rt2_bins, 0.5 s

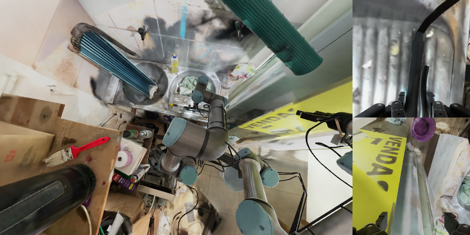R 375 -311 408, 46 0 -89, 1 100 1, 88. L 475 187 -13, -46 8 -89, -88 7 46, 37. Camera 249 330 975, 15 1 -99, 3 -100 -1

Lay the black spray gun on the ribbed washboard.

0 128 128 128 128 128 128 0 128 128 129 128 129 128 45
